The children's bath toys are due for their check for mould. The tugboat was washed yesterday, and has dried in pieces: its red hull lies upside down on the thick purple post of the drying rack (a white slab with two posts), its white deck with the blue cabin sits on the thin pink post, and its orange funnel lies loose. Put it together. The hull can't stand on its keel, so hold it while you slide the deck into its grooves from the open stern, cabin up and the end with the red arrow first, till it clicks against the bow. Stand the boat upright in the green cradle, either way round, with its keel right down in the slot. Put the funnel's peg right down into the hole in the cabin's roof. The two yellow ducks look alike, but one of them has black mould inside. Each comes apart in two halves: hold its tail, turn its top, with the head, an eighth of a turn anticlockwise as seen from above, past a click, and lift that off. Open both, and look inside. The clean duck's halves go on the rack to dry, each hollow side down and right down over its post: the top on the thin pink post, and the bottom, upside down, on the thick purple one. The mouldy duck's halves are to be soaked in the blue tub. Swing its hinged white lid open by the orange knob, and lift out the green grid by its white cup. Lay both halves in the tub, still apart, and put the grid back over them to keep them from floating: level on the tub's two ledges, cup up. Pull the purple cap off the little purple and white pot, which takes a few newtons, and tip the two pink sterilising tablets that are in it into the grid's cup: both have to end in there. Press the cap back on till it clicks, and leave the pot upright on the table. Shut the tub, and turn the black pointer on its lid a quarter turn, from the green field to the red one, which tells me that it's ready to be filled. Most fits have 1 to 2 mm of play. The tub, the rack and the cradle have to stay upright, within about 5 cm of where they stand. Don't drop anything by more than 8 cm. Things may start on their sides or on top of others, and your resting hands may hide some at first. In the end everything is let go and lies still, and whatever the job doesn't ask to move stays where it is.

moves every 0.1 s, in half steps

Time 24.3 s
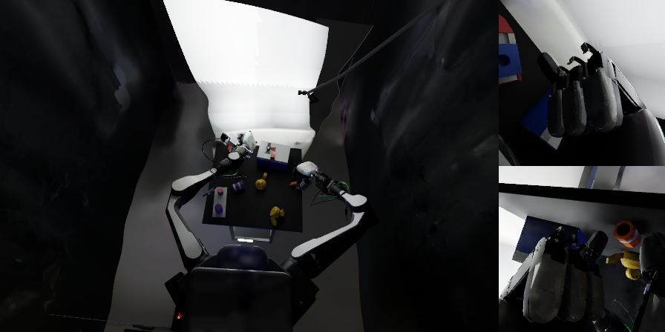C560 R562813409427566482525501403037 L485791453475594523566499575046

R490520496500500500480
R494518496498500502482
R498512496498500502474
R498506498500500500482
R498504498500500500486
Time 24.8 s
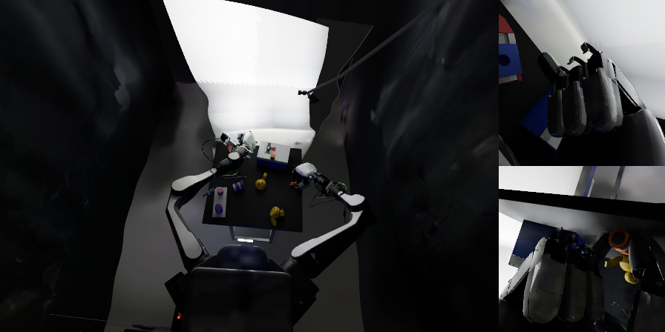C560 R562815409426565482525501403019 L485791453475594523566499575046

R498504498500500500486
R500504498498500500486
R498504496
hold
hold
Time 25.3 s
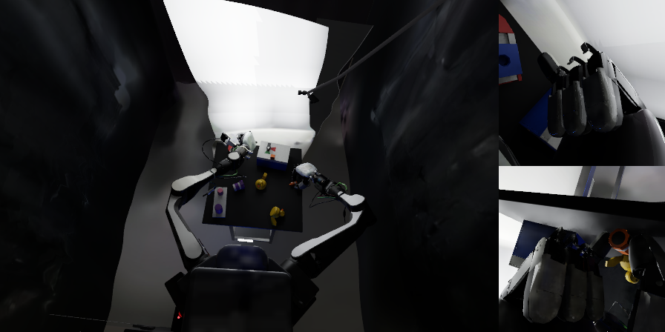C560 R561815409426564482524501403019 L485791453475594523566499575046

hold
R500482500 L490478500506502500500
R498462500502500500490 L480456499512502501500
R483428515510492492490 L460424500518500503500
R471398531519484485490 L446404503522500503500
R460386546527480481490 L438390503524500503500
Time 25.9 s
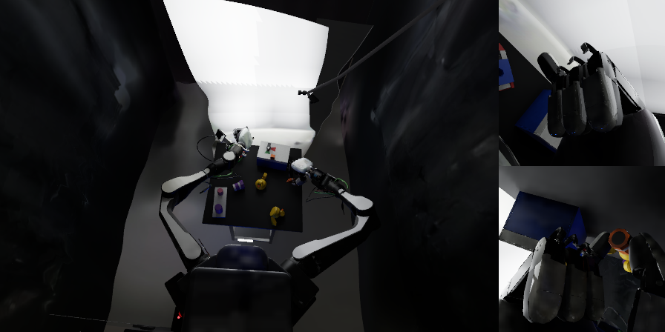C560 R556804411433572479533503406019 L479776453474590536568491573046

R456394550529480479490 L430386501526498503500
R433410557537476472490 L430384499526498501500
R409420562542470466490 L432384499526500501500
R381444566544470462490 L438398499524500501500
R359464571552466457490 L446412499520500501500
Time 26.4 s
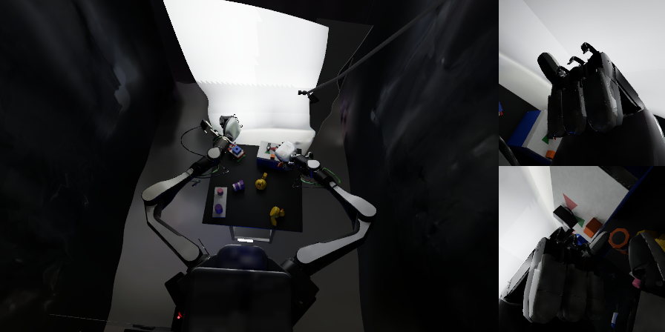C560 R541787426463593496555518418019 L465749453472579554568477569046

R345482569550470456490 L460436500514500501500
R339496562542474458490 L474456499510500500500
R337500560540480452490 L486478499
R337502558538486452490 L496492498
R326510550530492453490
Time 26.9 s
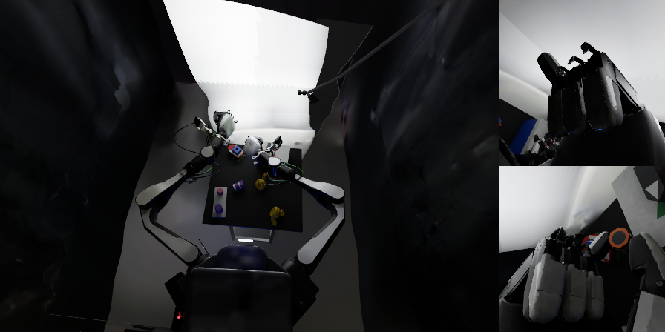C560 R512784445507594532575516435019 L460742453471576559568473568046

R324510554533494444490
R340520540526506451490
R353524531522512453490
R392538509513508471490
R426548496505502488490
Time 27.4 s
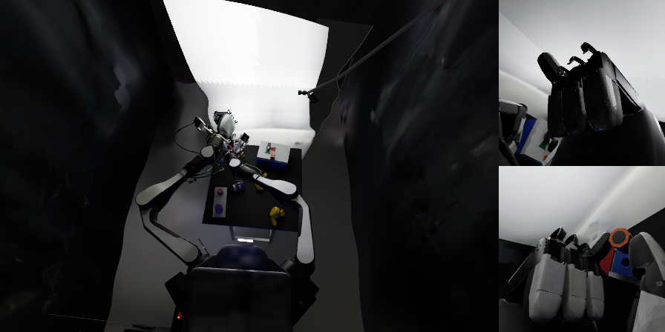C560 R487788455542577547573501432019 L461742453472576559568473568046

R455534490
R486514497
hold
R502494506
R502496504
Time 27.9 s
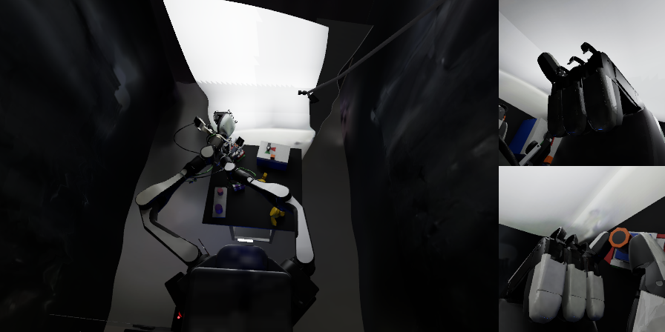C560 R483793454544577547574499433019 L461742453472576559569473568046

R502494504
R502496504
hold
hold
hold
R502500500502500500490
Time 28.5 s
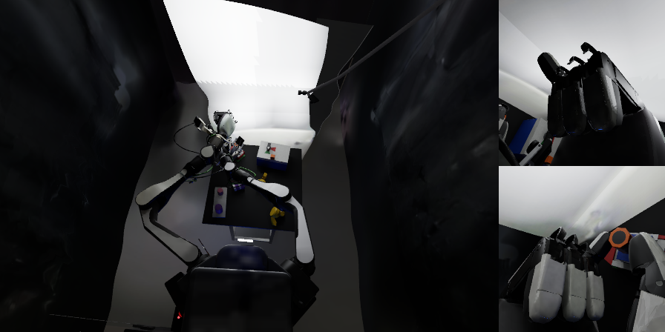C560 R483792454543577548574500433019 L461742453472576559569473568046

R500502500506498500490
R500510500
R500518498
R500522496
R500520498
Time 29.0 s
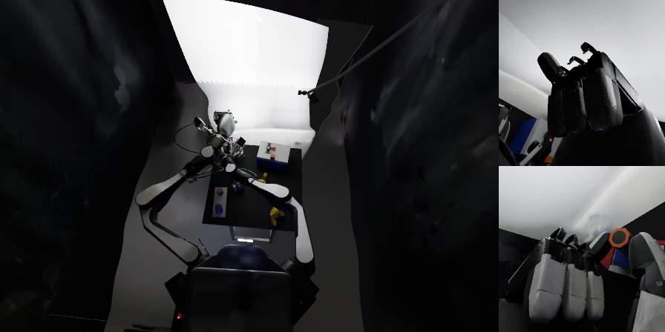C560 R485793455543575550574502433019 L461742453472576559569473568046

R494518496
R492520494
R494518492
R494518492
R496518492
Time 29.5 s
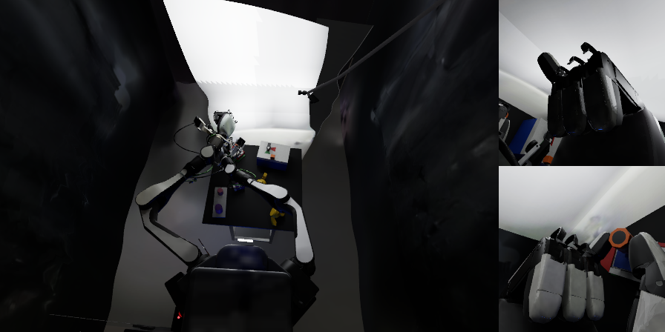C560 R485794456544574551574503433019 L461742453472576559569473568046

R496516492
R496516492
R496516492
R496516492
R496514492
R496514492
R498512494
R498512494
R498510496
R498510496
R500510496
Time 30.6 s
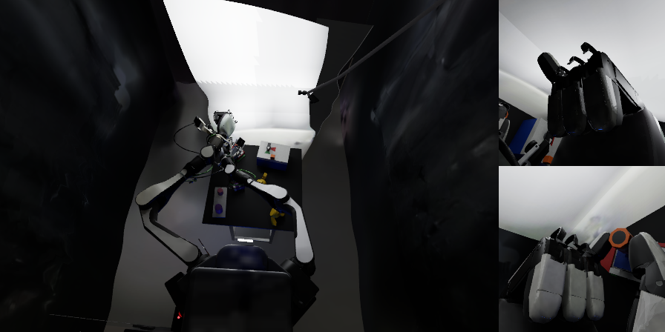C560 R484794456545573552574502433018 L461742453472576559569473568046

R500508496
R500508496
R500508496
R498508496
R500506498
R500506498
R500506498
R500506498
R500506498
R500506498
R500506498
R504488504502502500490
R509468512504502500490
R504470506
R498474498502502504490
R498474502
R500474506
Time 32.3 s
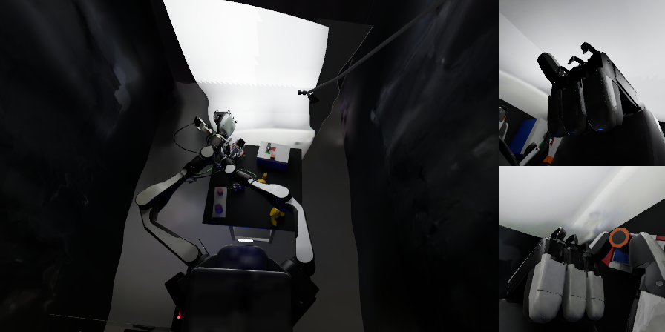C560 R484795454542576549574502433018 L461742453472576559569473568046

R502472510
R507458518510500496490
R507458518510502496490
R507458520510502498490
R505464518510502498490
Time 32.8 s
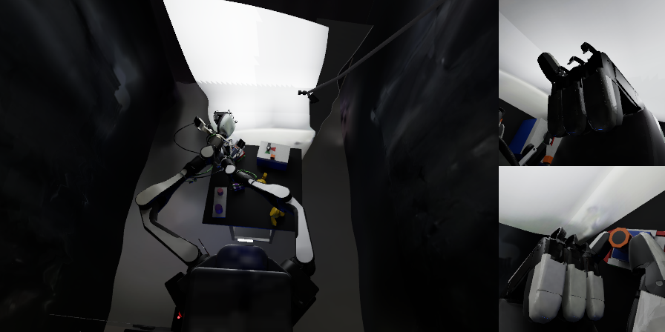C560 R483795453541577549574502433018 L461742453472576559569473568046

R505470514508500496490
R504480510506500498490
R502490504
R500496502
hold
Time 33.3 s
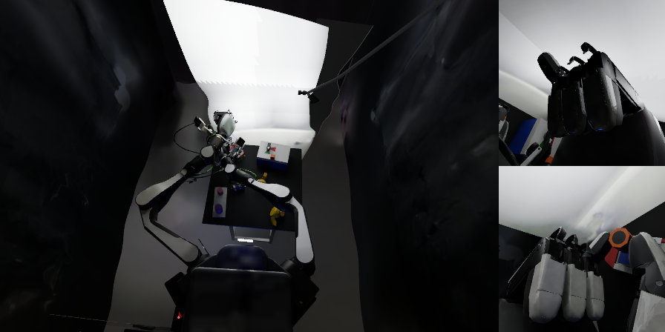C560 R483792454542575551574504433018 L461742453472576559569473568046

hold
R500504498
R500510494498500498490
R500514492
R500518492
R502520494
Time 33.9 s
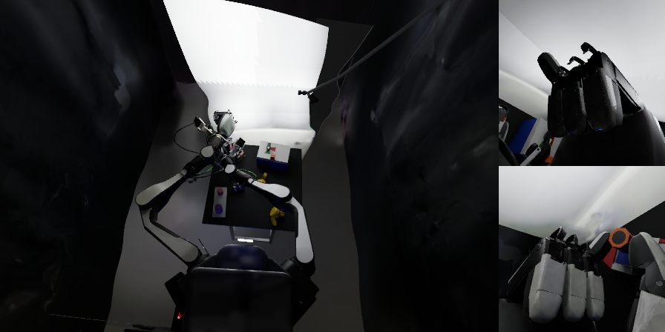C560 R484793454542575550574503433018 L461742453472576559569473568046

R504522498
R502520500500496500490
R502520498
R504518496
R502518494
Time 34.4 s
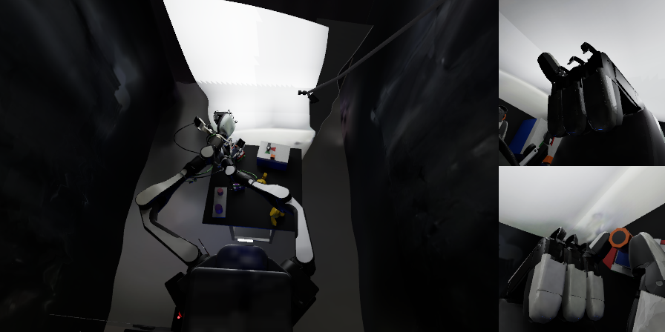C560 R484794455542574553575504434018 L461742453472576559569473568046

R502518494
R502518494
R502518494
R502516494
R502516496
R502514496
R500514494
R500512496
R500512496
R500510496
R500510496
R500510496
R500508496
R500508496
R500510496
R502508498
R500508496
R500508496
R500508496
R500508498
R500500502
R500492504
R502488506500502502490
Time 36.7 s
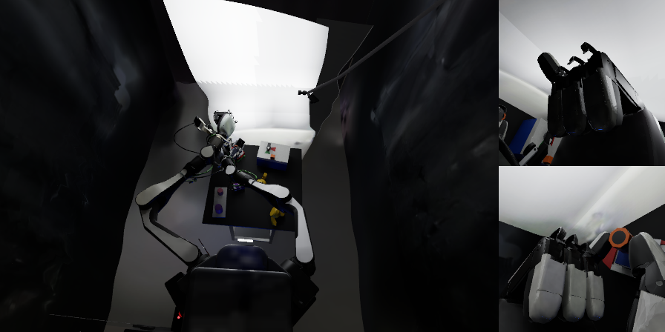C560 R484794455542574553576503435018 L461742453472576559569473568046

R500484506
R496486500
R490488494500502502490
R490490492
R490492492
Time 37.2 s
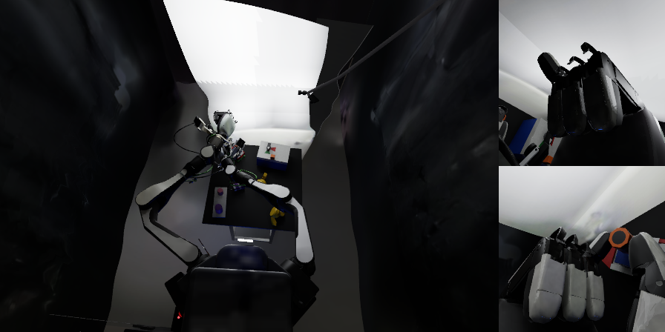C560 R484794454542575551575503434018 L461742453472576559569473568046

R498492498502504500490
R504494502
R502494502
R502500504
R504504504502498498490
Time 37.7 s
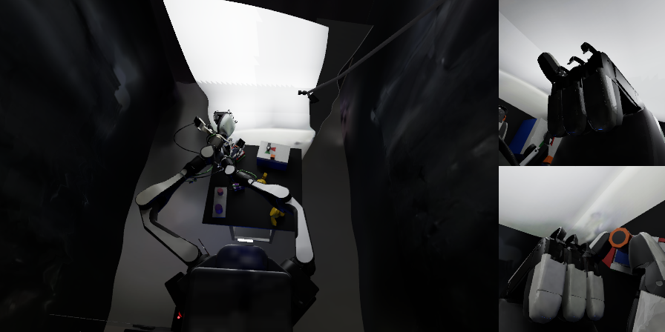C560 R484794454543574552574504433018 L461742453472576559569473568046

R504510504
R502508502
R502508500
R502508498
R502508498
R502508498
R502508498
R502508498
R502508498
R504508498
R504508498
R502508498
R500508498
R502508496
R502488504
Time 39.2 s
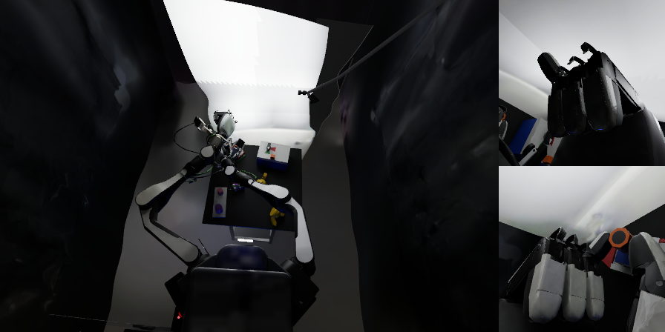C560 R483794455543573553576503435018 L461742453472576559569473568046

R500470508500504502490
R498474504500506504490
R492476500
R492464508508500498490
R494464510508500498490
